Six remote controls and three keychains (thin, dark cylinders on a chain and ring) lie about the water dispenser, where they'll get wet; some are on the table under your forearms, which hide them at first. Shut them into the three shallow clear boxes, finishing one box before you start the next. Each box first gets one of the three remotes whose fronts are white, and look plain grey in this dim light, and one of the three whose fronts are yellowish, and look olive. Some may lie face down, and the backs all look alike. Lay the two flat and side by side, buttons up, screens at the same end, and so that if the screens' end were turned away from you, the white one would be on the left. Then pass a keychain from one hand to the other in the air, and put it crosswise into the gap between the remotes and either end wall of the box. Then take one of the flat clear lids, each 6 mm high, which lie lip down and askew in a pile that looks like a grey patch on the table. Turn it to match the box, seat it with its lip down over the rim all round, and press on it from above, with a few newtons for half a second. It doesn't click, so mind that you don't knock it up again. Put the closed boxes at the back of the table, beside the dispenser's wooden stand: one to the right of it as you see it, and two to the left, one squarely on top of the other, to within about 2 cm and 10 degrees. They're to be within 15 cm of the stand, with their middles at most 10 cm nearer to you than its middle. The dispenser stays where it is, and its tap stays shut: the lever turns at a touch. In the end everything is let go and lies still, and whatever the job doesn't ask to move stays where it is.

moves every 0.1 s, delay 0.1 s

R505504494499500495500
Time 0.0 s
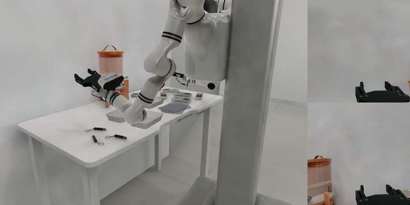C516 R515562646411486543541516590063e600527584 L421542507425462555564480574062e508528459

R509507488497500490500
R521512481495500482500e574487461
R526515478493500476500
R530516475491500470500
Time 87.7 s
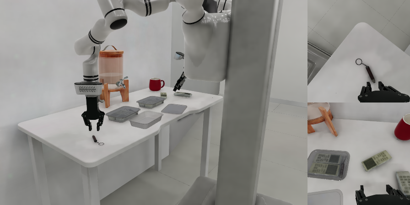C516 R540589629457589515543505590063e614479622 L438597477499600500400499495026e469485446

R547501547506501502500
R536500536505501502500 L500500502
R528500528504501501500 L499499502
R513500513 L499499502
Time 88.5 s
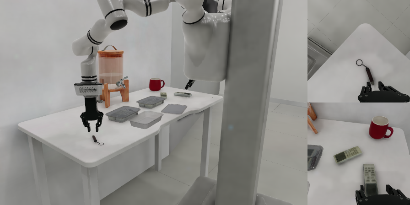C516 R557590646455587522545500590063e624474618 L438597476500600500400500493026e469485447

hold
L500503500
L500506500
L500507500
L500507499
L500508499
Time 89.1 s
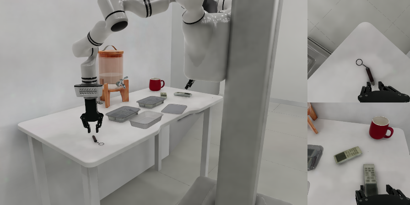C516 R557590646455587522544500590063e624474618 L437599477500600500400500493026e470487447

L500507498
L501507499
L501508499
L501508498
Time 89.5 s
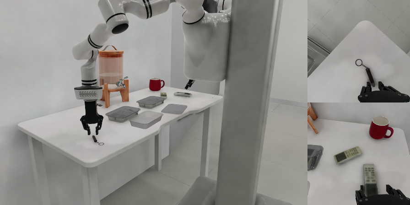C516 R557590646455587522544500590063e624474618 L437602477500600500400500493026e470489449

L501508498
L501508498
L501507499
L500506498
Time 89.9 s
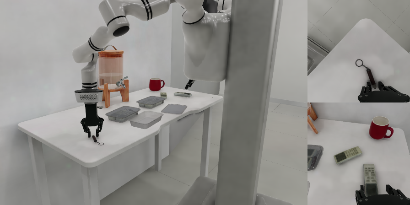C516 R557590646455587522544500590063e624474618 L437604477500600500400500493026e470490450

L500506498
L501505499
L501504499
L501504498
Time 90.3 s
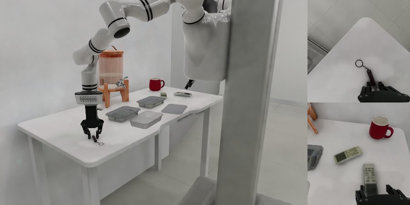C516 R557590646455587522544500590063e624474618 L437605477500600500400500493025e470491450

L500500500
hold
hold
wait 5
R495508502 L500501500500500500476
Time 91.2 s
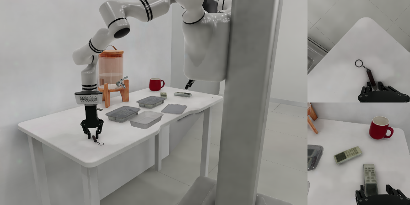C516 R557590646455587522544500590063e623475618 L437605477500600500400500493025e470492451

R491517504 L500501500500500500476
R486523503 L499501500500500500487
R484524503 L499500500500500500490
R487519502 L500500500500500500490
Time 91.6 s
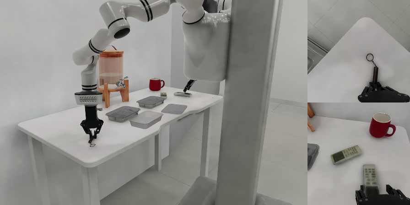C516 R553597648456587523544499590063e620481619 L437605477500600499400500493012e470492451

R490514502 L500500500500500500490
R493511502
R493510501
R495507500500500500467
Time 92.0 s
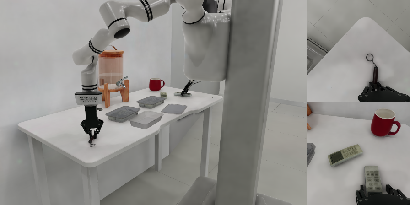C516 R550602649455587523544499590063e616485620 L437605477500600499400500493012e470492451

R497503499500500500467
R499501499500500500479
R499501500500500500488
R499501499500500500488
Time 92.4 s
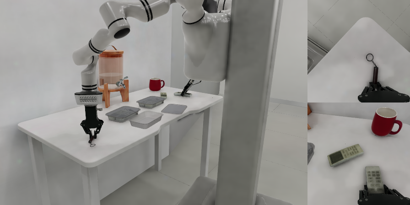C516 R550603649455586523544499590043e616486620 L437605477500600499400500493012e470491451

R499501499500500500488
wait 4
R501489499 L500491500
R501477499 L500481500
R495461496500498500490 L498469499
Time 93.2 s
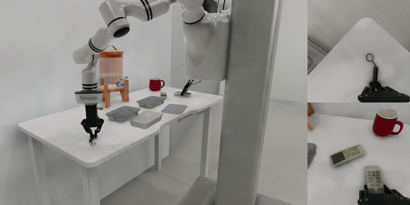C516 R549599647455587522544500590043e616482620 L438602477501600499400501493012e470489449

R490451491501496500490 L497461500
R475461474503488500490 L496465500
R465477460504483499490 L497472499
R458486449504480500490 L499485499
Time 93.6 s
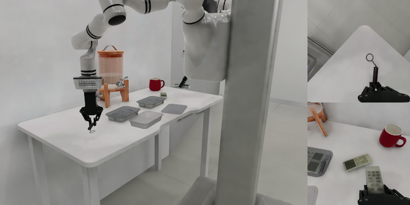C516 R541585637454587518530497595043e615474622 L438589477501600499400501493012e469481445

R457489447504480501490 L498495500
R459491445503481501490
R459492444503480501490
R461494443504480501490
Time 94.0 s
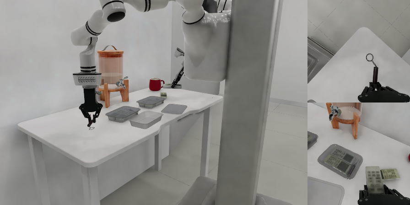C516 R525582615450586509502491600043e606478624 L437588477500600499400500493012e469479444

R462495442504480501490
R463497439503480502490
R464497439504480502490
R467499437504480502490
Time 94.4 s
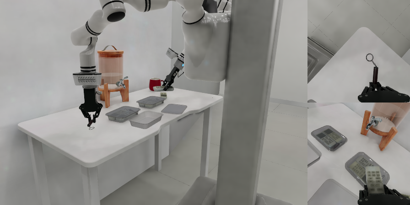C516 R511581593447585500475484595043e591487624 L437588477500600499400500493012e469479444

R467499436503479502490
R470502436504480503490
R472504437504481503490e458526477
R476506434503481503490
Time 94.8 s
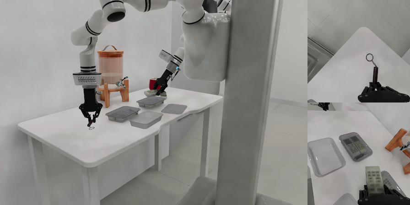C516 R499582567446584490449477583043e572495618 L437588477500600499400500493012e469479444

R476506435503482503490
R479509434504481503490
R480510434504481504490e468520462
R483510437504482504490e475519462
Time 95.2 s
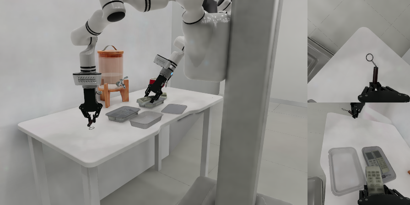C516 R491586542446582481430469564043e557503605 L437588477500600499400500493012e469479444

R484509439502484503490
R487506452502487502490
R492505465502491502490
R496503483501496501490e496505488
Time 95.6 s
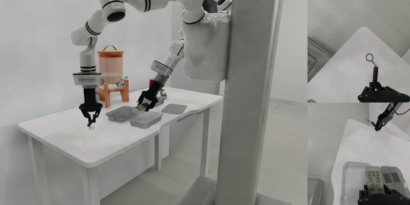C516 R485589523447581474421464549043e549507593 L437588477500600499400500493012e469479444

R499501494
hold
hold
hold
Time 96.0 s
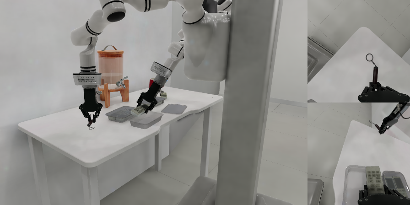C516 R485589521448581473420464548043e549508591 L437588477500600499400500493012e469479444

hold
R500507501
R500515501
R502519501
R502519500
R501515499
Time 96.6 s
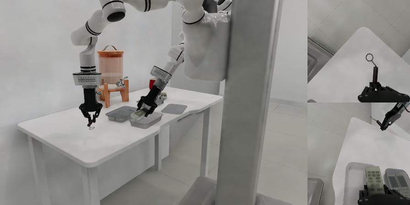C516 R485596522447581474420464549043e550510589 L437588477500600499400500493012e469479444

R501510499
R501508498e509510497
R501509499e510510497
R501505499499500500514
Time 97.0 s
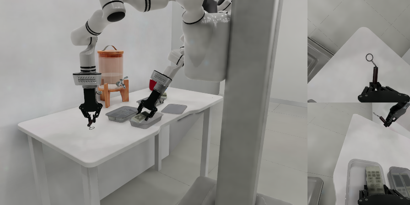C516 R485600522448581474420464548043e552513588 L437588477500600499400500493012e469479444

R500501499499499500505
hold
R499501502
R499500502
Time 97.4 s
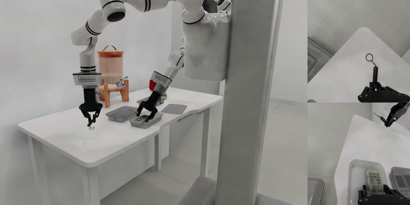C516 R485600521448581472420465548048e553514588 L437588477500600499400500493012e469479444

hold
hold
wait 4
R499495501
R498490501
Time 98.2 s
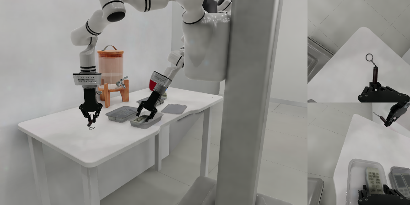C516 R485599521448581472420465548048e552513589 L437588477500600499400500493012e469479444

R497481501
R498476501
R502470512499508498512
R505468525497516496512
